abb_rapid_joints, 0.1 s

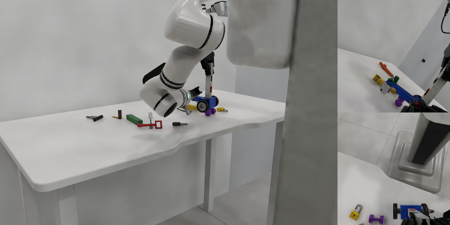R joints 82 103 -127 -67 86 103 -127, 241 -37 188, -23 -8 -97, -30 95 0, 18. L joints 11 -112 120 56 42 62 -71, 246 36 111, 49 -86 -15, -67 -49 56, 10. Camera -465 763 318, 73 -63 -26, -65 -76 0
T_ROB_R: MoveAbsJ [82.2,102.9,-127.1,-66.6,85.6,103.1,-127.0], vmax, fine, tool0;
T_ROB_R: g_MoveTo 18.0;
T_ROB_L: MoveAbsJ [11.1,-112.2,119.8,55.6,42.2,61.6,-70.8], vmax, fine, tool0;
T_ROB_L: g_MoveTo 10.0;

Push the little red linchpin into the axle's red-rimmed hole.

T_ROB_R: g_MoveTo 0.0;
T_ROB_L: MoveAbsJ [10.3,-112.5,119.9,54.0,41.6,62.3,-72.0], vmax, fine, tool0;
T_ROB_L: g_MoveTo 0.0;
